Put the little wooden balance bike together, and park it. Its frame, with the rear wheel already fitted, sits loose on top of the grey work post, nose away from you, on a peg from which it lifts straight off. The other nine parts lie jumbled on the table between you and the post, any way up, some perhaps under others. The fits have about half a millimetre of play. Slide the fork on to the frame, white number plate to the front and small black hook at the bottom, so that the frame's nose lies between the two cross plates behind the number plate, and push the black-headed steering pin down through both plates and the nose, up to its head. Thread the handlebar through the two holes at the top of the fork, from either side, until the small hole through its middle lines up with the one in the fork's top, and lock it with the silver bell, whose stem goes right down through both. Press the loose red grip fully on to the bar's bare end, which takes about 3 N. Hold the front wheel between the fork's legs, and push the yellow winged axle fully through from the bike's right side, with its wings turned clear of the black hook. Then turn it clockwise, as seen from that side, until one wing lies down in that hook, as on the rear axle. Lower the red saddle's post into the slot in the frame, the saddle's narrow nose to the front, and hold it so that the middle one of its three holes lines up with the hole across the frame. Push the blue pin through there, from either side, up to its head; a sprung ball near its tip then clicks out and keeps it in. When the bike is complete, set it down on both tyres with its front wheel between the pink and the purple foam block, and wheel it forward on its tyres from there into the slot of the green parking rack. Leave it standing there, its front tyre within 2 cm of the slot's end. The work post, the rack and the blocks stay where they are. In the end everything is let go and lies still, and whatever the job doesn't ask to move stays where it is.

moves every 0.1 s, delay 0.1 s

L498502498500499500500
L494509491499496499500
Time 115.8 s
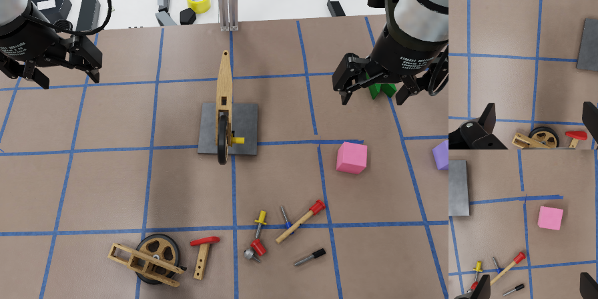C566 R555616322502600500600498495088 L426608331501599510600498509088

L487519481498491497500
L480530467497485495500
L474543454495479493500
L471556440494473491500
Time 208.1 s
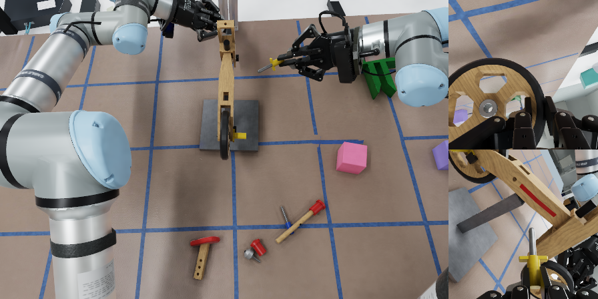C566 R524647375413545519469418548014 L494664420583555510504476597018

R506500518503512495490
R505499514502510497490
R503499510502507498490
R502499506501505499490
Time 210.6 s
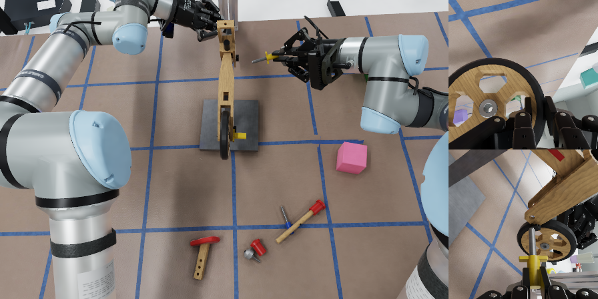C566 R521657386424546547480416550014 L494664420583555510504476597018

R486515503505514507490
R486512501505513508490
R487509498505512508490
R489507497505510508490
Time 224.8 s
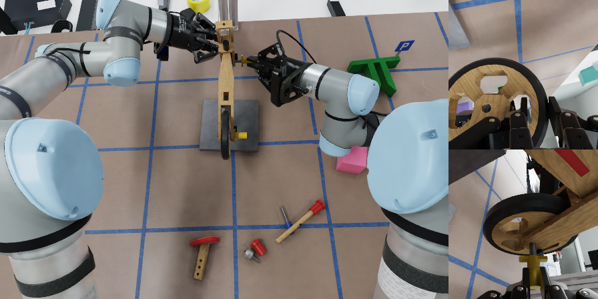C566 R506662387428533561498411545014 L492659399583554516497476597024

R493501499
R494501500
R494501500
R495501500
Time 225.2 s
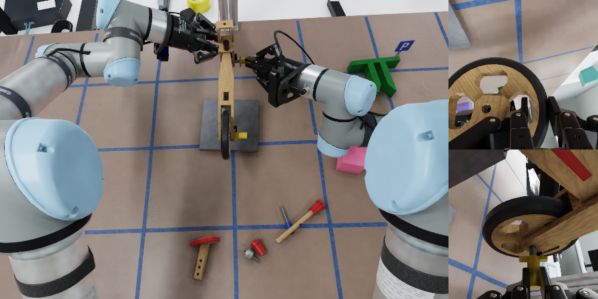C566 R504662387428533561498411546014 L492660399583554516497476597024

R495501500
R495501500
R495501500
R495501500
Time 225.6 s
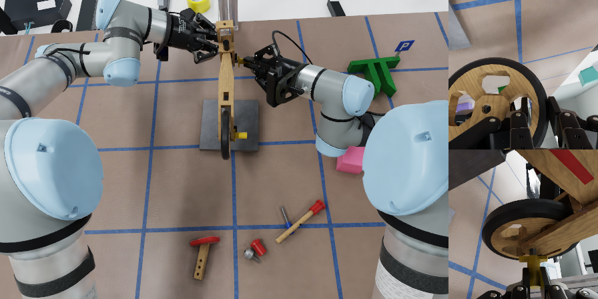C566 R503662387428533561498411545014 L492659399583554516497476597024

R495501499
R495501499
R495501499
R495501499
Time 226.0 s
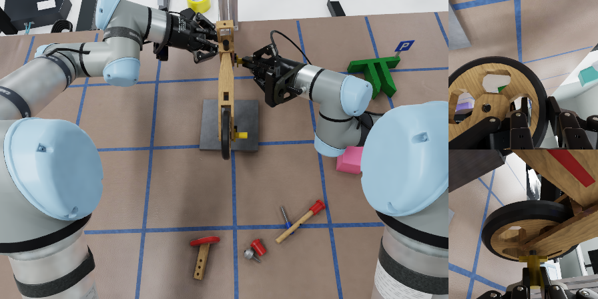C566 R503662387428533561498411545014 L492659399583554517497476597024

R495501499
R495501499
R495501499
R494501499
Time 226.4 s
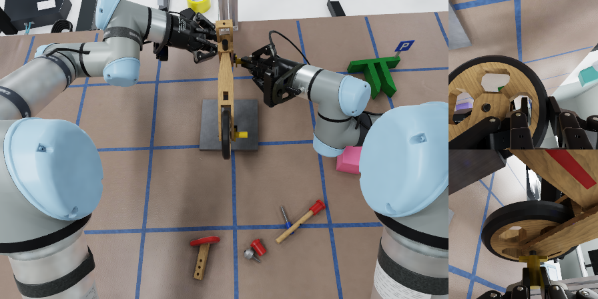C566 R502662387428533561498411545014 L492659399583554517497476597024

R495501499
R495501499
R496501499
R497501499
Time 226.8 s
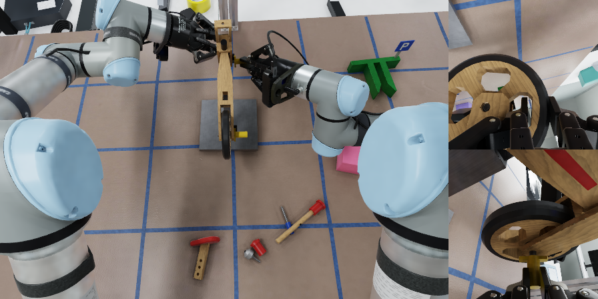C566 R501662387428533561498411545014 L492659399583554517497476597024

R498501499
R498501499
R498500499
R498500499
R498500499
R498501499500499502490
R498502500500499503490
R498502499500499503490
R498502500
hold
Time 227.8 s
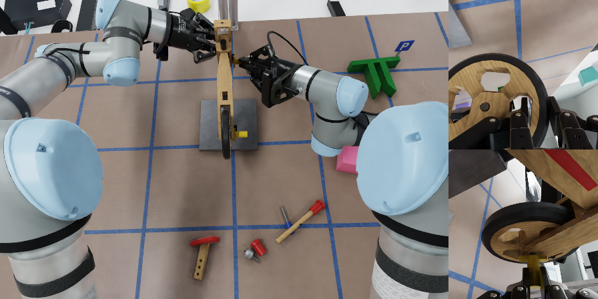C566 R500662387427532561499411545014 L492659399583554517497476597024

R500500500
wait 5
R499500500
R498501500
R498501500
R497501500
R496501500
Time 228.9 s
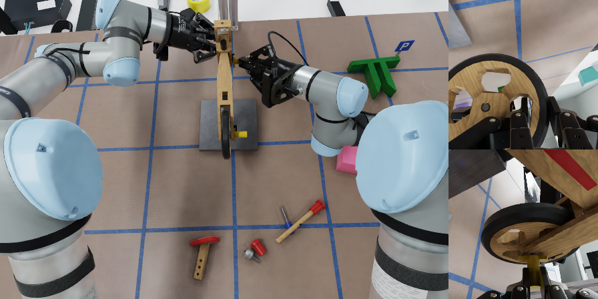C566 R500662387427531561500411545014 L492659399583554517497476597024

R496501500
R497501500
R497501500
R497501500
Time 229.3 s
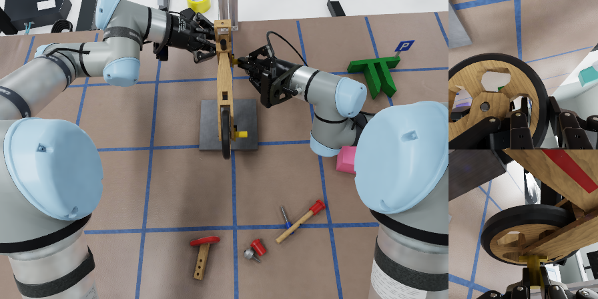C566 R500662387427531561500411545014 L492659399583554517497476597024

R498501500
hold
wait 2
R500500500493500499490
R500500500487500499490
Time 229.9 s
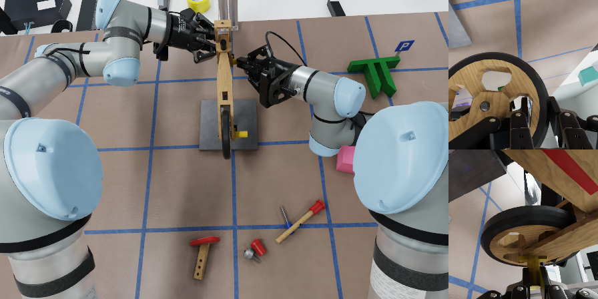C566 R499662387427531561500411546014 L492659399583554517497476597024

R500499500481500499490
R500499499477499499490
R500499499475499499490
R501499499473499499490
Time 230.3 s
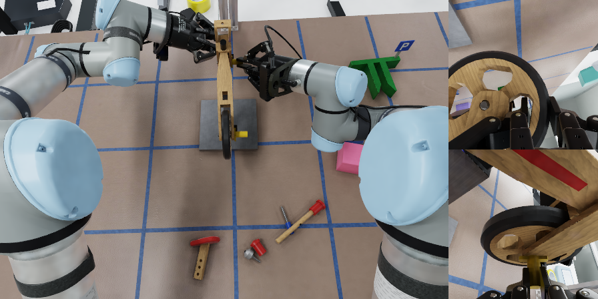C566 R499662387427541555499420559014 L492659399583554517497476597024

R501499499473500500490
R501499499473500500490
R501498499473500500490
R501498499472500499490
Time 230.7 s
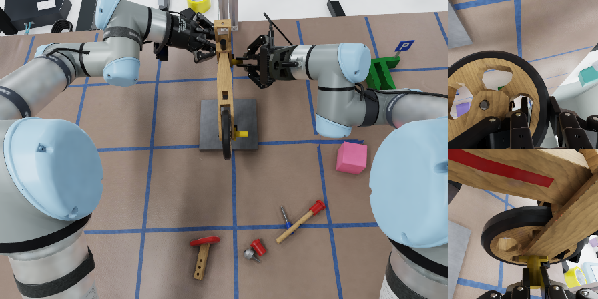C566 R499663387427553544498435576014 L492659399583554517497476597024

R501498499472500499490
R501498499472500499490
R501498499473500499490
R501498499473500499490
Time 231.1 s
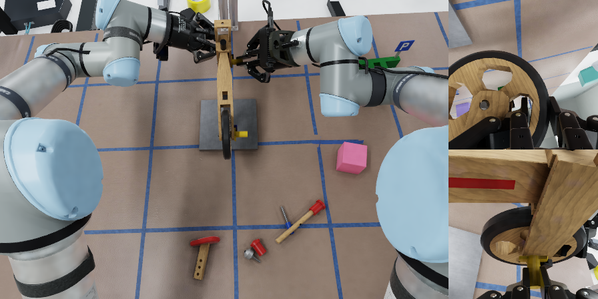C566 R499662387427562530498454589014 L492659399583554517497476597024

R501498499473500500490
R501498500473499500490
R500498500473499500490
R500498500473499500490
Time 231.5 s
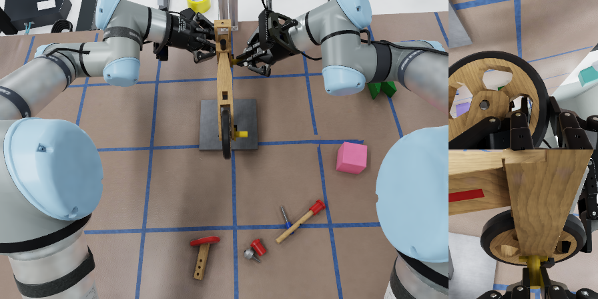C566 R499662387428567515497475597014 L492659399583554517497476597024

R500498500473500500490
R501498500473500500490
R501498500476500500490
R501498499480500500490
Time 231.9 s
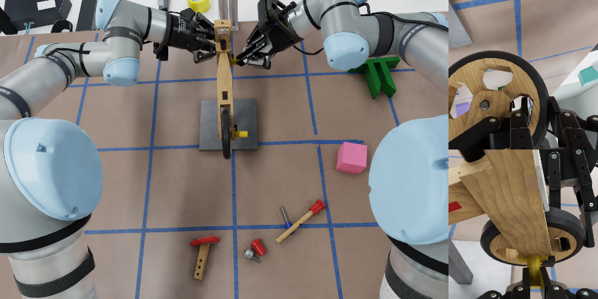C566 R499662387428569499497498600014 L492659399583554517497476597024

R501498500483500500490
R501499500485500500490
R500500500500500500490
R500500500500500500490
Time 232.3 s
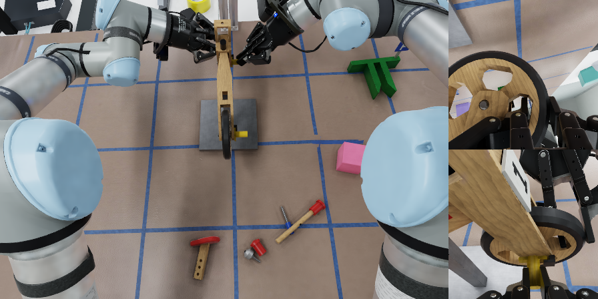C566 R499662387428569490497511599014 L492659399583554517497476597025

hold
R501499499
R501498498
R502498498
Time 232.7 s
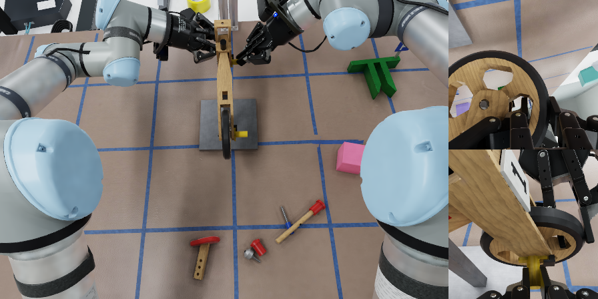C566 R499662387428569491497509600014 L492659399583554517497476597025

R502498498
R502497498
R502497499
R501498499
R501498499500500500523
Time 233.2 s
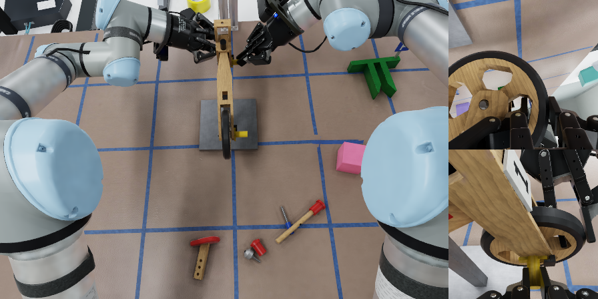C566 R499662387428569491497509600014 L492659399583554517497476597025

R501498499500500500523
R501498499500500500523
R501498499500500500523
R501498500500500500517
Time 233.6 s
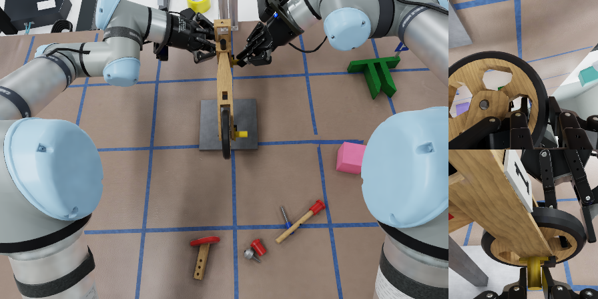C566 R499662387428569491497509600035 L492659399583554517497476597025

hold
R504496501 L499499500
R507494501 L498499500
R509492502 L497498500
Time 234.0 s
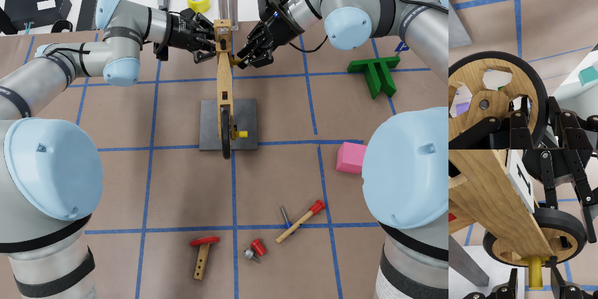C566 R500661387428569491497509599036 L492659399583554517497476597025

R510490502 L497498499
R511489502 L497497499
R511489502 L497497499
R511489502 L498497499
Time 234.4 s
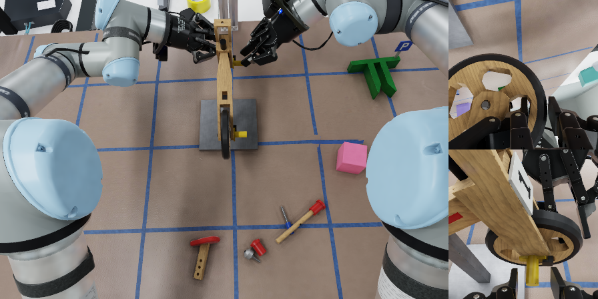C566 R502659387428569491497509600036 L491659399583554516497476597025

R512489502 L498497500
R512489502 L498497500
R511489502 L498497500
R511489502 L498497500
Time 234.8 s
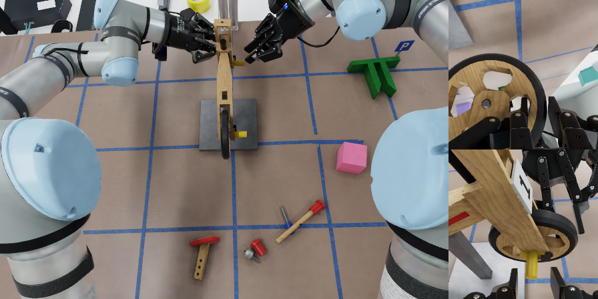C566 R505656387428569491497509600036 L491659399583554516497476597025

R510490502 L498498500
R509491502
R508492502 L499499499
R507493502
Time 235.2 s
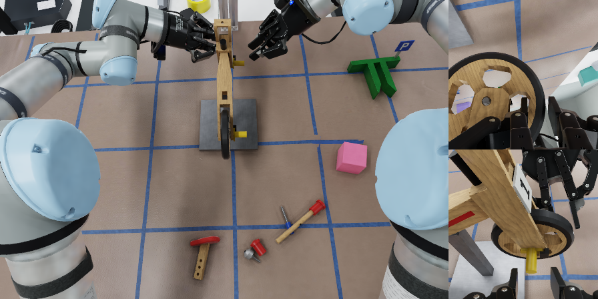C566 R507654387428569491497509600036 L490658399583554517497476597025

R507494502
R506495502
R504496501 L500500499
R503497501 L500500497
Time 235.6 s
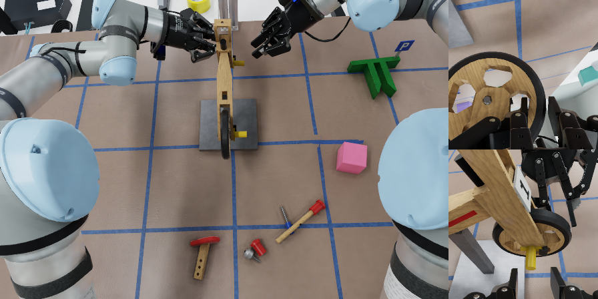C566 R509653388428569491497509600036 L490658399583554516497476597025

R501498501 L500500497
L500500496
L500500496
L500500496
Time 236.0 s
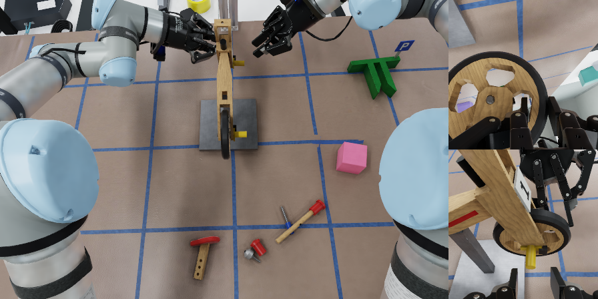C566 R509652388428569491497509600036 L490658398583554516497476597025

L500500497
L501500497
L501501496
L501501496
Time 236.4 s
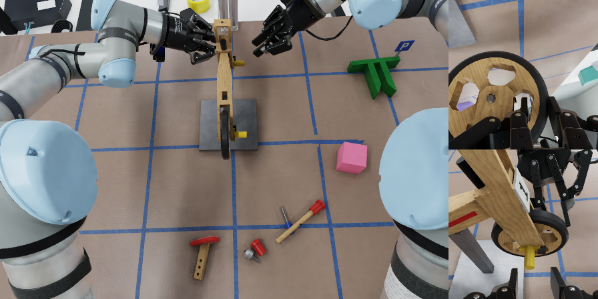C566 R509652388428569491497509600036 L490658397583554517496475597025

L501501496
L501501496
L501501496
L501501496
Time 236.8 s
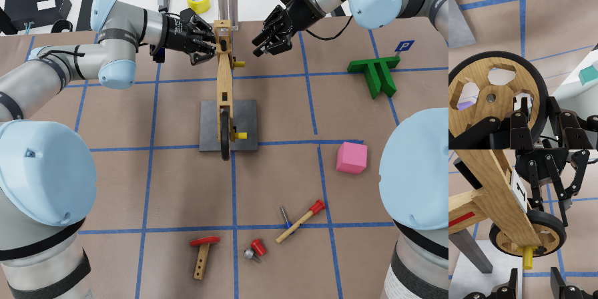C566 R509652388428569491497509600036 L490658396583554517496475597025

L501501496
L501501496
L501501496
L501501497
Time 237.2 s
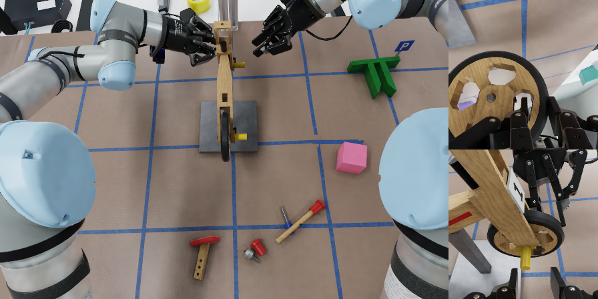C566 R509652388428569491497509600036 L490658395583554517496475597025

L501501498
L501501498
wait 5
L501501501
L501501503
L500501504
L499500504
